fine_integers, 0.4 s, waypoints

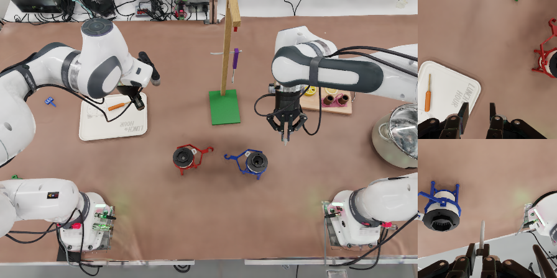R 220 -235 239, -64 -9 -76, -10 -98 20, 12. L 341 281 265, 0 0 -100, -86 -51 0, 28. Camera -92 24 1045, 36 1 -93, 0 -100 -1
21954,-23548,23852,28022,-2377,-9994,1217,34070,28130,26513,27250,-15596,61,2781

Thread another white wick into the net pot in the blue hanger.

19740,-18667,22503,28928,-831,-10488,41,34070,28131,26513,27250,-15596,61,2795
